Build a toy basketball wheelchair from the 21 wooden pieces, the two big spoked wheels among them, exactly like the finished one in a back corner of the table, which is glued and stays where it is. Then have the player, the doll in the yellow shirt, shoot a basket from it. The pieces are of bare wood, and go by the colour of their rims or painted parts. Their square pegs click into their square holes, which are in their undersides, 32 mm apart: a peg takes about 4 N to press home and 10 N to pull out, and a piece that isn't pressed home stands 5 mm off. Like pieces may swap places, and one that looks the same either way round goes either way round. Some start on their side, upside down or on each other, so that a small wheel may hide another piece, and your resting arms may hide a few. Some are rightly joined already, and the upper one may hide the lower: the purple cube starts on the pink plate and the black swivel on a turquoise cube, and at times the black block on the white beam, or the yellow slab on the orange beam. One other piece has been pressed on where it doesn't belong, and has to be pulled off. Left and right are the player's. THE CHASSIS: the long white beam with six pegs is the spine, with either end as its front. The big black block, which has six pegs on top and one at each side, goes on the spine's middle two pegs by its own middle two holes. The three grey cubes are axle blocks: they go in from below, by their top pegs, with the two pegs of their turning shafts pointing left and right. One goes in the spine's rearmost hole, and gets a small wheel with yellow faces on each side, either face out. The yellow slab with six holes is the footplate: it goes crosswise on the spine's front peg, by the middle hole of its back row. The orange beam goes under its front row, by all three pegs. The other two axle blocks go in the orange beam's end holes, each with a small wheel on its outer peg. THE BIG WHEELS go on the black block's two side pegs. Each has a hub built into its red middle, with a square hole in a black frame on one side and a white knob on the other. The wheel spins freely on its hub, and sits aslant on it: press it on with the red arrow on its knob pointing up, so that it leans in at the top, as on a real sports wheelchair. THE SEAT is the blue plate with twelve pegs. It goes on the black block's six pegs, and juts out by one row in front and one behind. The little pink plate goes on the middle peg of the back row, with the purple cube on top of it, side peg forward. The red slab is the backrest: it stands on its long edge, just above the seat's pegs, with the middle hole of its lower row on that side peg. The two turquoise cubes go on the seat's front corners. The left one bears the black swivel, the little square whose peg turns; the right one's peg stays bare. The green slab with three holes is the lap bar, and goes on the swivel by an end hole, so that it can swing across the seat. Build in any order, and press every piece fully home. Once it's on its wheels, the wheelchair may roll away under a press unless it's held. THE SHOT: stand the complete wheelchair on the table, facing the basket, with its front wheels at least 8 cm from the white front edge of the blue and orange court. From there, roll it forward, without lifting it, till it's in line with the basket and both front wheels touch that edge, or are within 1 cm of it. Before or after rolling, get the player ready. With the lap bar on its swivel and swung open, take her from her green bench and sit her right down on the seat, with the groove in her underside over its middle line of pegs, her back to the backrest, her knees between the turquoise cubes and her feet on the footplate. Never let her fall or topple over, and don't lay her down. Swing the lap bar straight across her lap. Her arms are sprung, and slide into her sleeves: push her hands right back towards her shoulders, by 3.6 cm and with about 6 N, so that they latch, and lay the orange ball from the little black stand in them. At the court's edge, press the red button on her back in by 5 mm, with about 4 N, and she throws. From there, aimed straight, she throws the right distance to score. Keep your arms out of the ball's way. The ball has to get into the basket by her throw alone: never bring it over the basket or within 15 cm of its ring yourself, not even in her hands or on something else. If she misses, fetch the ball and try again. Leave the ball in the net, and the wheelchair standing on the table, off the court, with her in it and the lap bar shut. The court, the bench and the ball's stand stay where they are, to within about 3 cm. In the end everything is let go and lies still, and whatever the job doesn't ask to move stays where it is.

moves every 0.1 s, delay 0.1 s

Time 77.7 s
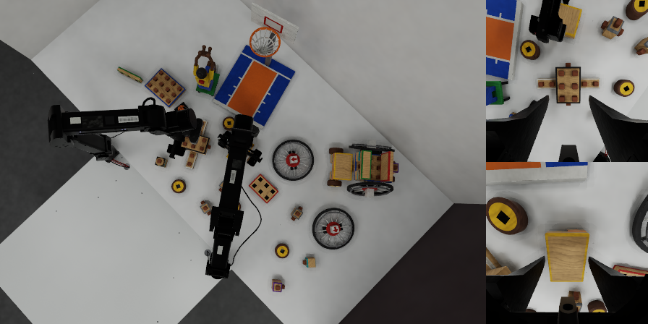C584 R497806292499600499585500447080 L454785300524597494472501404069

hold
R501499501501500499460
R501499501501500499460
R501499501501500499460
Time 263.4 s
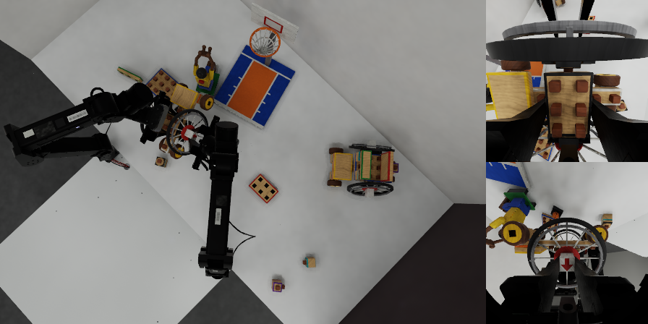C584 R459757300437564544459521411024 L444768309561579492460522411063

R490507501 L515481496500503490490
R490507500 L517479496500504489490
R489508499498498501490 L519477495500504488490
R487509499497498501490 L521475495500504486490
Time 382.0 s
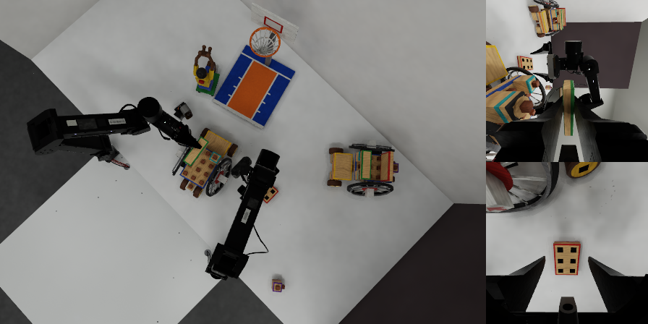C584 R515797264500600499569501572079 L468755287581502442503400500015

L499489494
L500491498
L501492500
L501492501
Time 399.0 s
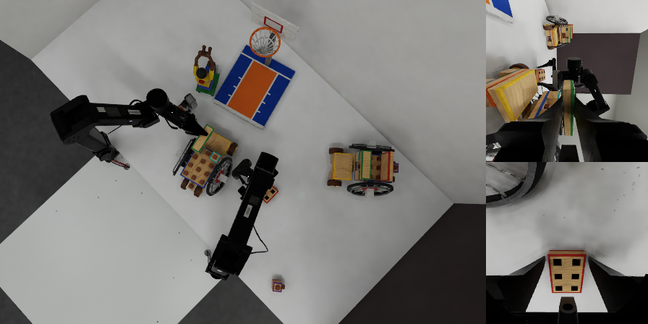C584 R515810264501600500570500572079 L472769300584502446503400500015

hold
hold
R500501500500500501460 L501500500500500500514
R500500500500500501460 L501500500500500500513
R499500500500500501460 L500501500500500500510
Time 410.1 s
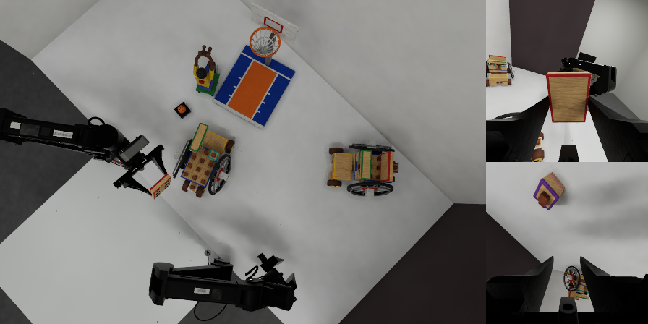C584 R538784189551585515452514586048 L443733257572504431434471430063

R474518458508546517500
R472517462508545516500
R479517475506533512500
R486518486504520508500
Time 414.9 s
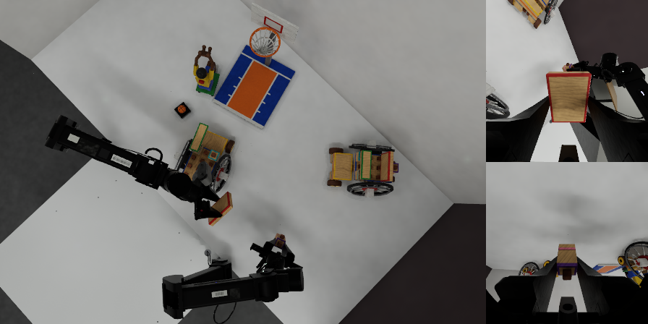C584 R530781220517582555404500529031 L484752241575550456511426434063

R468471548513455486490 L502502500
R464469544515456486490 L502502500
R461468541517456485490
R456466537519457485490
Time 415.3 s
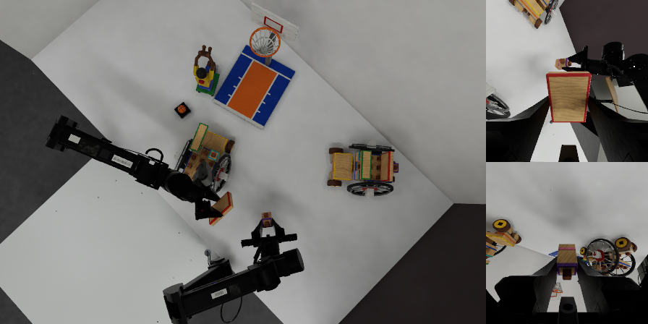C584 R518772235496571570403514480031 L485752241575551457512426434063

R454465533520458485490
R459468524519465488490
R466473518517472490490
R479483509511484494490
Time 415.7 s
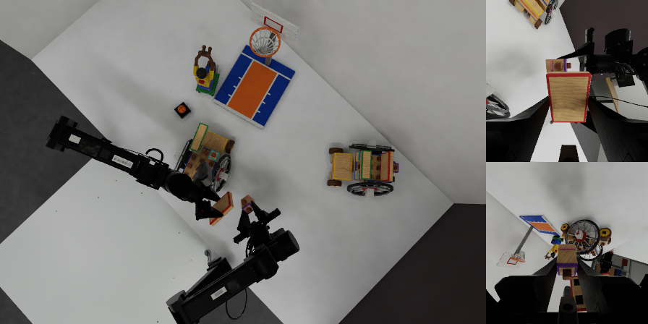C584 R501760247466556576430539441031 L485752241575550457512426434063

R491491504506493497490
R497495501503497499490
R498496501503498499490
R499496501
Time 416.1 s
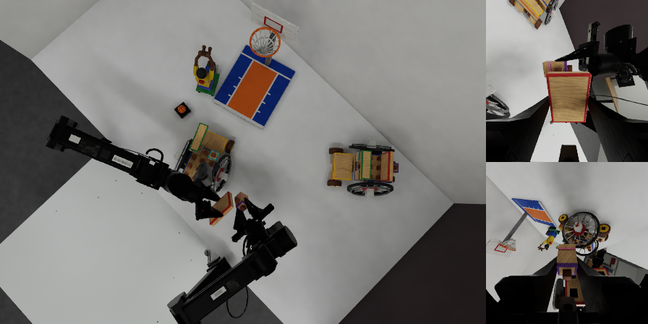C584 R499759248463554576434542438031 L485752241575550457512426434063

R499496501
R499496501
R500497501
R500498501
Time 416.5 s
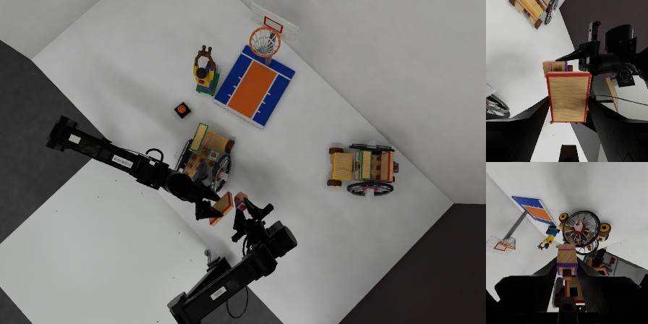C584 R499758248463553576434543438031 L485752241575550457512426434063

hold
hold
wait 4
L502498502
L505497504
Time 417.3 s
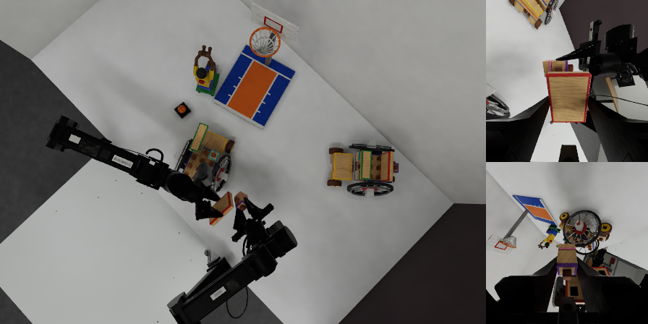C584 R499758248463552577435544438031 L485752241575550457511426434063

L509496507
L511497509
L511496510499500501490
L510496509
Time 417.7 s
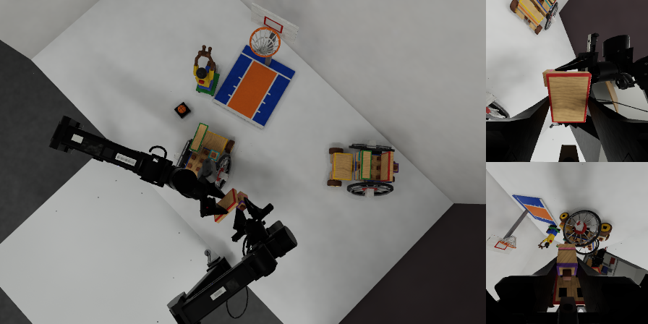C584 R499758248463552577435544438031 L490749244576549458512426434063

L508497507
L507498506
L505500504
L503501503
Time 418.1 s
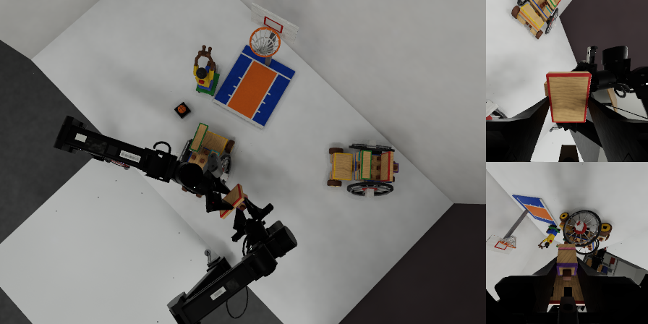C584 R499758248463552577435544438031 L493748247576549458512425435063

L501502500
L500503499
L500503499
L499502499
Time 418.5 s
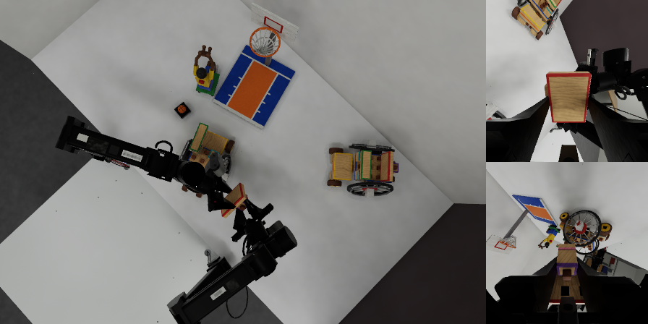C584 R499758248463552577435544438031 L494748247576549458512425434063

L499502499
hold
hold
L500502499
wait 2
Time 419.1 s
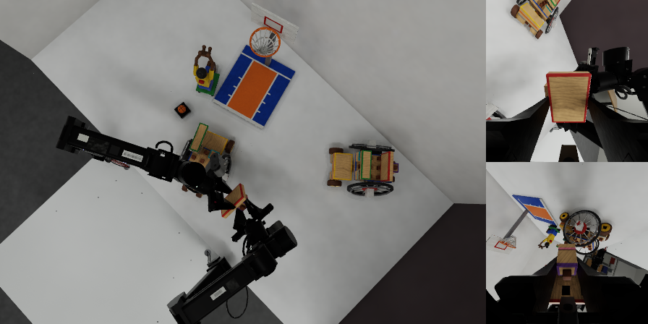C584 R499758248463552577435544438031 L494748247575550457512425434063

L501500500
L502500500
L502501499
L502502499
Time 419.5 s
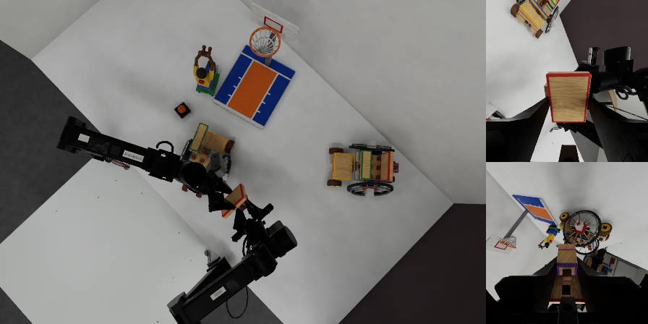C584 R499758248463552577435544438031 L494749247575550457512425434063

L502501499
L503500499
L503500498
L503500498
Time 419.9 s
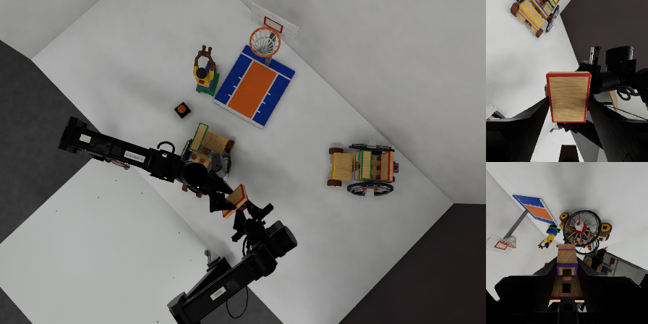C584 R499758248463552577435544438031 L495749247575550457512426434063

L502500499
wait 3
L501500499500500499490
hold
R498498500501500501490 L502504498
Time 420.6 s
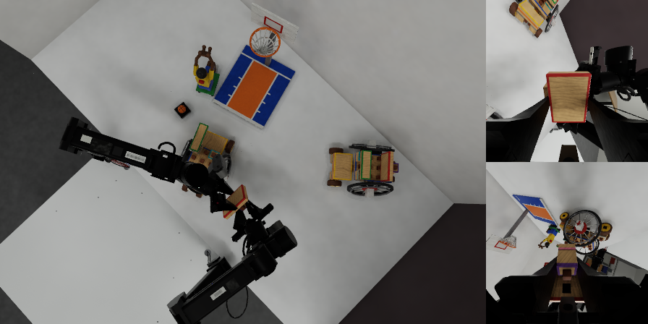C584 R499757248463552577435545439031 L495749246575550457512425435063

R495495501502499501490 L503508497
R494493502503498502490 L504510497501500501490
R492491503504498503490 L504511496
R491490503505497504490 L503511497
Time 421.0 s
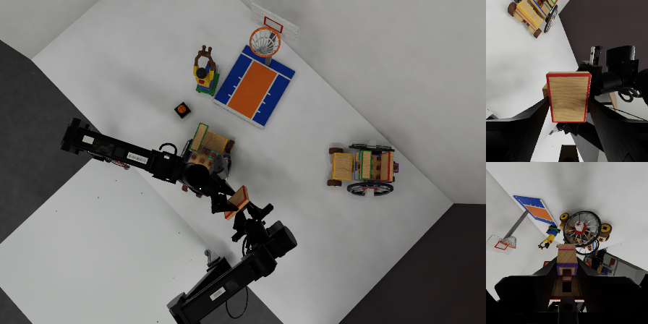C584 R499758248464553577435545438031 L497750245576549457511425435063

R490488504506497504490 L502512497501501503490
R488486504507496505490 L503514496501501503490
R486483505508495506490 L503516495501501503490
R485483505508495506490 L502514496500501502490
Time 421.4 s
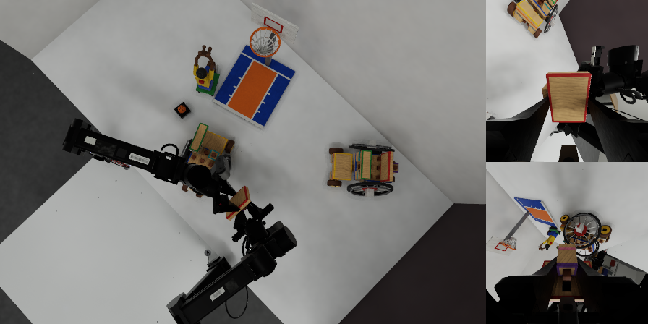C584 R500758248465554576435545439031 L497751245576549457511425434063

R485483505509495506490 L501512497498502500490
R484482505509495507490 L500512496499503503490
R484482505509495507490 L500512495501503506490
R484482505509494507490 L500513496503501506490
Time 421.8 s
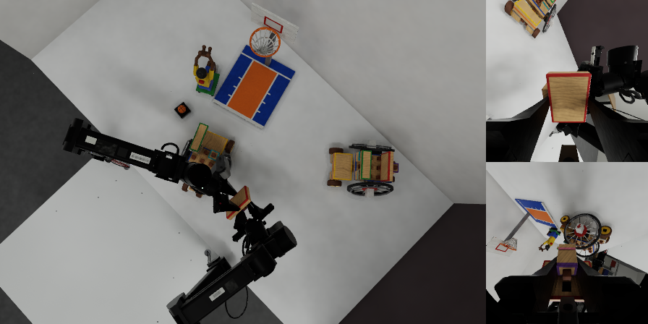C584 R500758248466555576435545439031 L498751245575548455510425435063

R483482505509494506490 L500513496504499505490
R483482505510494506490 L500513496503498503490
R483483504509494506490 L500513496502497501490
R484483504509494507490 L500513496500498499490
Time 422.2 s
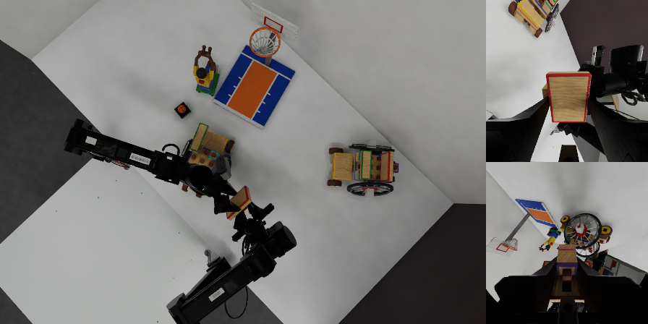C584 R500758248466555577435545439031 L498751245575550458512426433063

R484483505509494507490 L500513497499500499490
R484483505509494508490 L500513497498502501490
R483481505509494509490 L500513497498504503490
R483480505510495509490 L499512496499503504490
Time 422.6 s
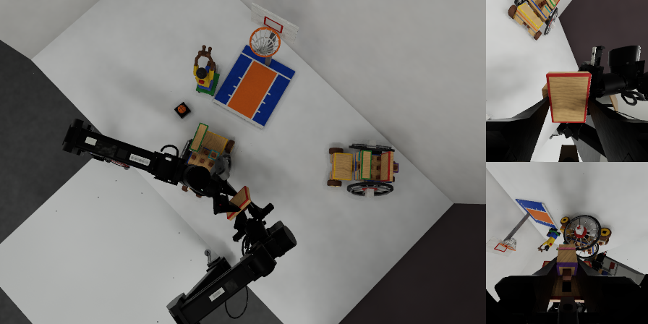C584 R500759248466556576436545438031 L498752245577548457510425435063

R483480505510495508490 L499512496501501505490
R483480505511494508490 L499512496502501505490
R483480505511494508490 L499512496501501504490
R483480506511494508490 L499512497501501503490
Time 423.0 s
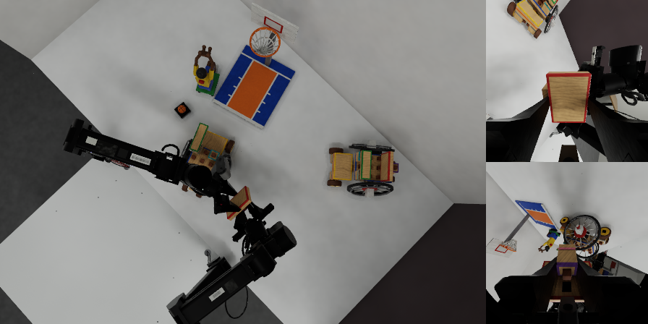C584 R500759248467556576435545439031 L498751245576549457511425435063

R483481506511494508490 L499513497501501503490
R483481505510494508490 L499513497501501503490
R483481505510494508490 L499513497501501503490
R483481505510494508490 L499513497501501503490
R483481506511494508490 L499513497501501503490
R486484505509495507490 L498508498
R488487503508495507490 L497505499501501502490
R489489503507496506490 L496503500
R492491502506497505490 L496501501500501501490
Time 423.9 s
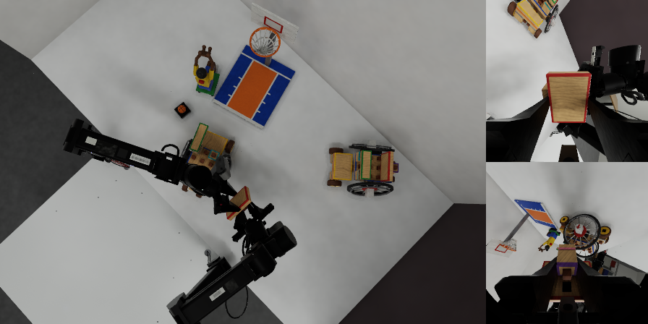C584 R500758248466555576435544438031 L498751245576549457511425434063

R494493502504498504490 L495499501
R496497501502498503490 L496498502500500500490
R499500500501499502490 L495497503
R499500499 L497498502
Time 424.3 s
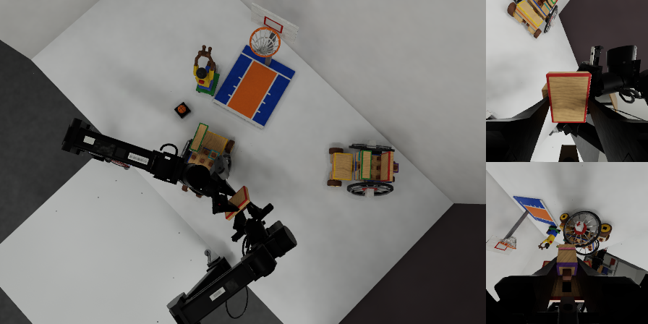C584 R499757248463552577435544438031 L497750245576549457511425435063

L498499502
L498499502
L498499502
L498499502
L498499502
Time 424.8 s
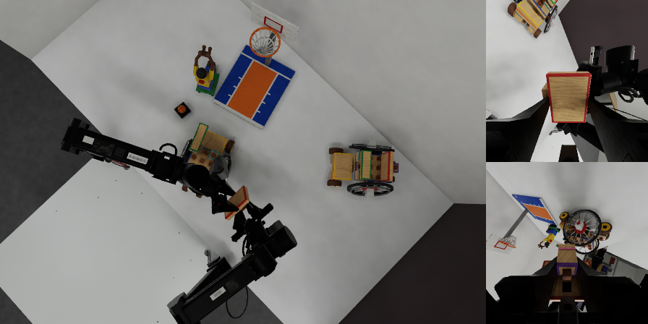C584 R499757248462552577435544438031 L496750245576549457511425435063

L499500502
R501502500 L499500502
R502502500 L499500502
R502502500 L499500502
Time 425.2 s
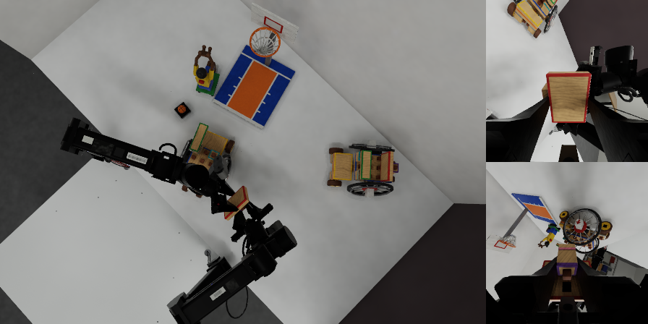C584 R498757248462551577435544438031 L496750245576549457511425435063

R502502499
R502502499
R502502500
R502502500 L500501501500500500514
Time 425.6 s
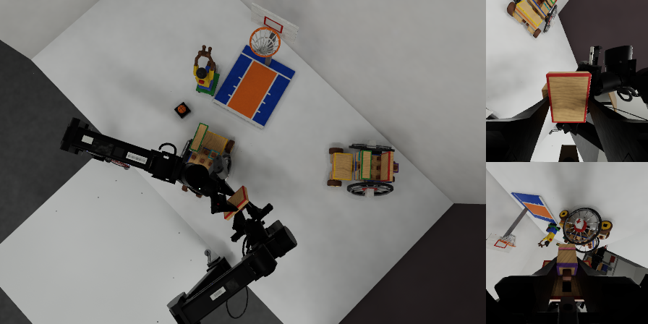C584 R498757248462551577435544438031 L496749245575549456511425435063

R502502500 L500501501500500500514
R502502500 L500501501500500500511
R497496502 L500503497
R497496502 L500503496
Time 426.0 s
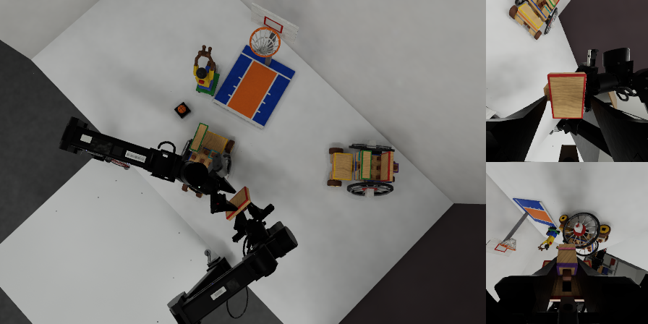C584 R500758248464554576435543438031 L496749247576549457511425434075

R497496501 L501502497
R498498501 L501501498
L495496502
L489492506
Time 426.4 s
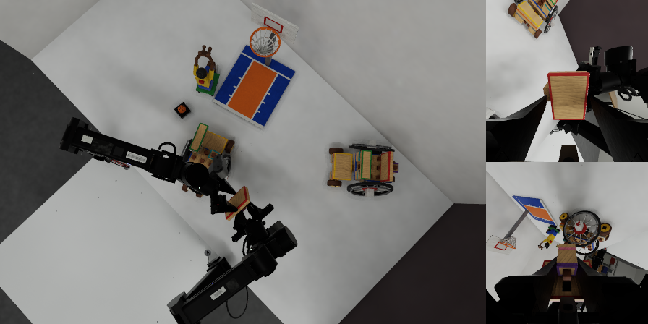C584 R499758248463552577435544438031 L495750246575549457511425434075

R497500502501493493490 L484487516500498500500
R495500503502487485490 L483486524500497500500
R493501505504477474490 L495492544500492501500
R491502505505470466490 L507498558501487501500
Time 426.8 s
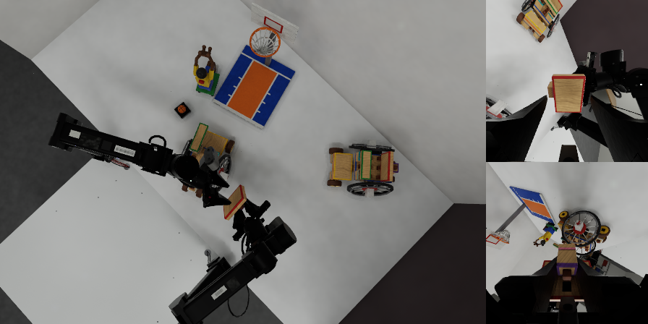C584 R497757249459556572453555431031 L491744255578548460513425436075

R490503505506465463490 L513503570501483502500
R490503505507463462490 L512502571501483501500
R490503504508461463490 L508501574501483501500
R492504504508460464490 L504499573501483500500
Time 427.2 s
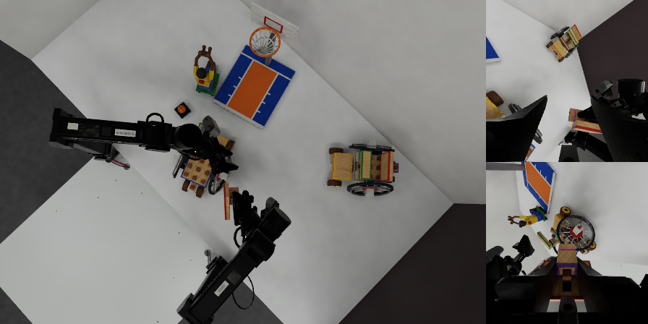C584 R492758252456569558516569430031 L496745284584550480529426440075

R492506504508459466490 L501499559501486500500
R492508504509458467490 L499498545500490500500
R492508504509457468490 L499498523500495500500
R492507505510456469490 L499498508
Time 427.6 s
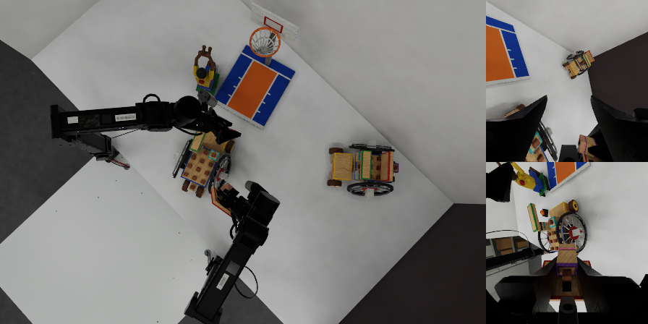C584 R488760254458579545567560457031 L496745302586550492538426445075

R492507505510455470490
R492506506510454471490
R492505506509454472490
R492504506509453473490
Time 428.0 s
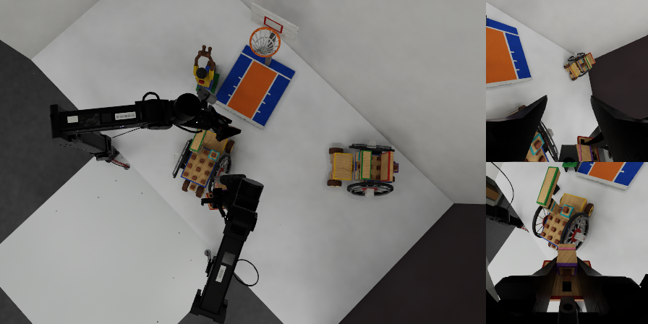C584 R483762256465588533594533513031 L496745303586550493538426445075

R492504506509453473490
R492503507508452474490
R491502507508452475490
R490501507507452476490
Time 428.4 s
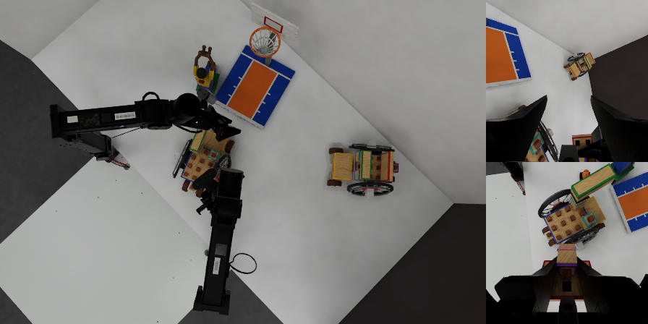C584 R479763259476594525573500569031 L496745303586550493538426445075

R489500507506451476490
R489501508506451476490
R489503507505451476490
R488504508505451476490
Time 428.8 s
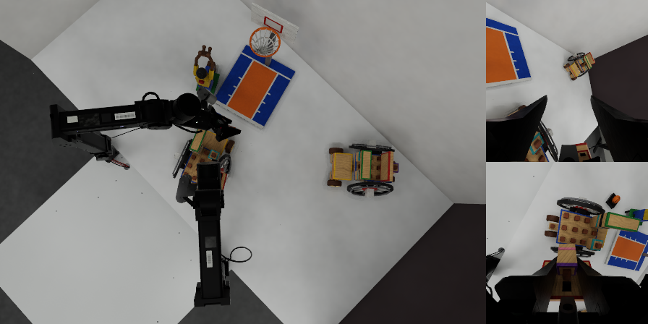C584 R472764262490597521506479598031 L496745302586550493538426445075

R487504509504451476490
R486504509504451477490
R485504509503451476490
R484504509503451476490
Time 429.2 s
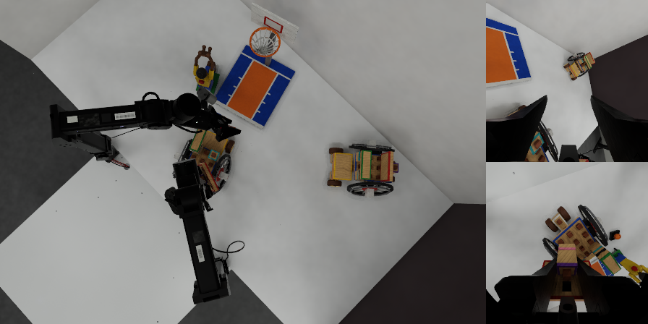C584 R466765265501597524449480583031 L496745302586550493538426445075

R485506507501457478490
R487508506501462480490
R494509503500477486490
R500509502500489492490
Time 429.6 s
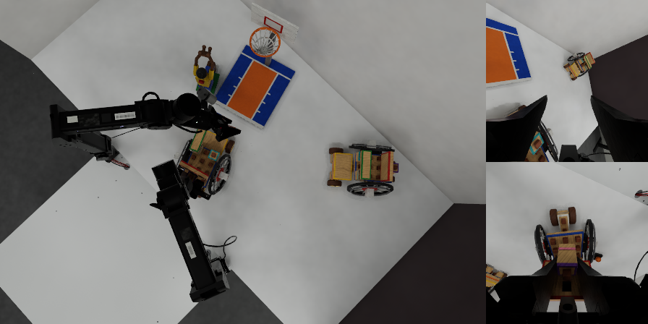C584 R458768267510595529409497542031 L496745302586550493538426445075

R503505502500497496490
R503502501501499497490
R503500501
R504500500
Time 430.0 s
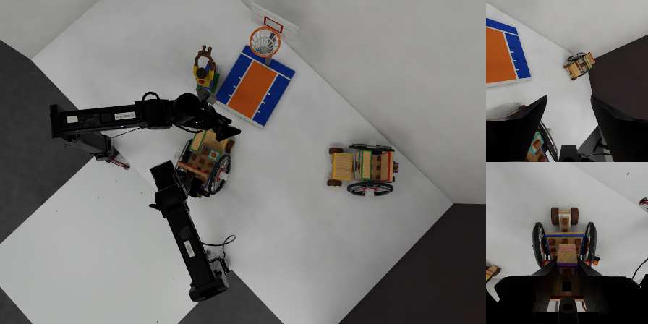C584 R458769267511595530408498540031 L496745302586550493538426445075

R504500500
R504500500
R503500500
hold
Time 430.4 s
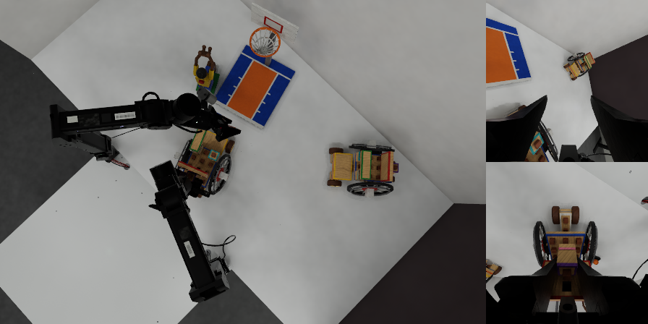C584 R459769268512594531408499540031 L496745302586550493538426445075

hold
hold
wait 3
R500507501
R501514502
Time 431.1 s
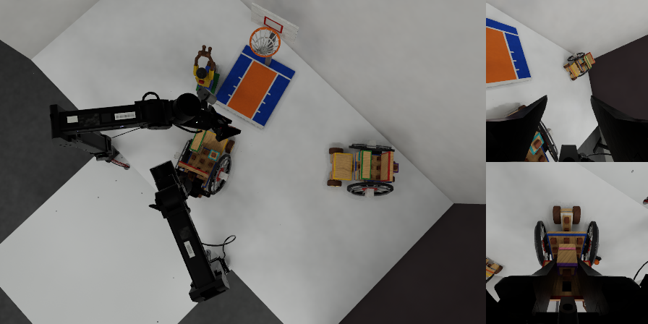C584 R459770267513595530408500540031 L496745302586550493538426445075

R501512502
R499506502
R499502502
R499500502
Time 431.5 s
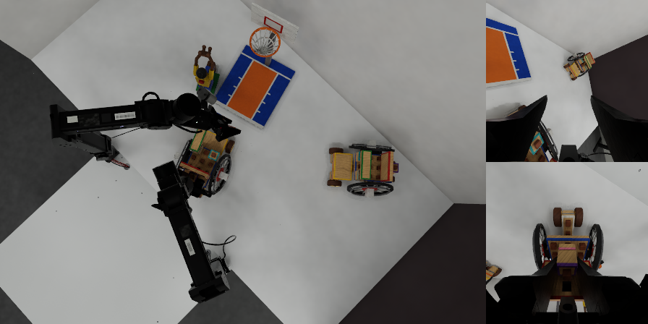C584 R460774267514595529408501540031 L496745302586550493538426445075

R499500501
R499501501
hold
R499501501
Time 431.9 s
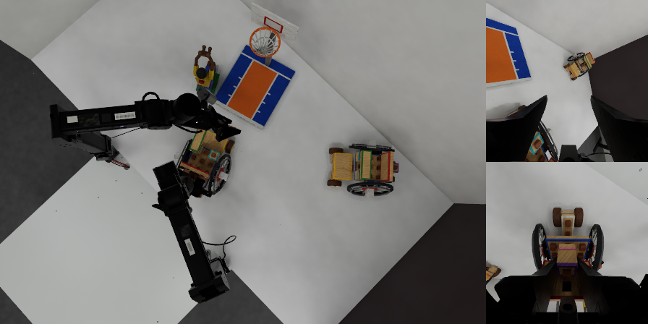C584 R460774268514595530408501540031 L496745302586550493538426445075

hold
R499501501
R499502500
R499503500
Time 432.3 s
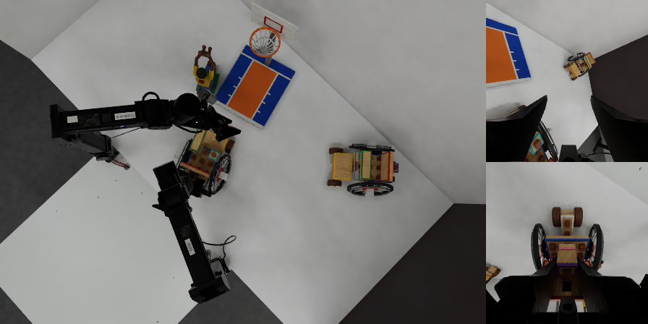C584 R460775268513594530408500540031 L496745302586550493538426445075

R499503500
R500503500
hold
hold
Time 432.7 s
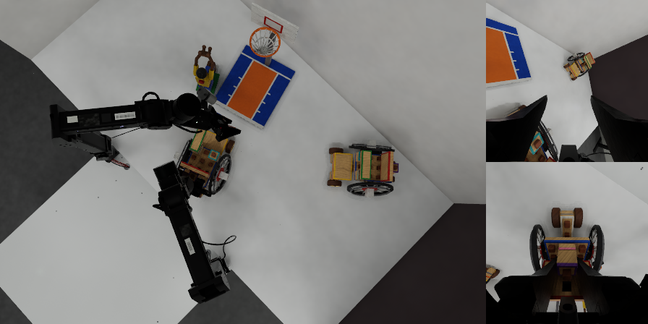C584 R460776268513594530408500540031 L496745302586550493538426445075

hold
hold
R500504499498500499490
R500508498
R500511496497499499490
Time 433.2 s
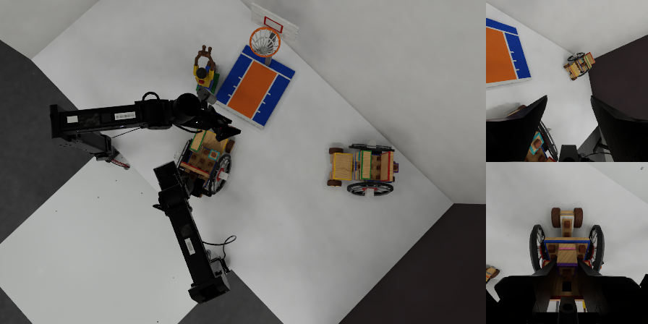C584 R460776268513594530408500540031 L496745302586550493538426445075

R500513495495499499490
R500514494494500499490
R500517492493500498490
R500515491494500499490
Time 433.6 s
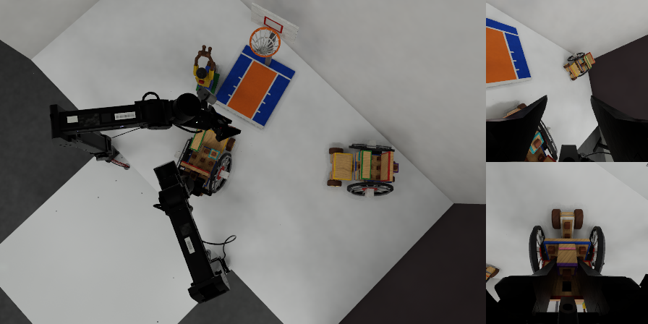C584 R460778269515594532408501540031 L496745302586550493538426445075

R500514489493499500490
R499514487491499500490
R499513487491499500490
R498508489493499501490
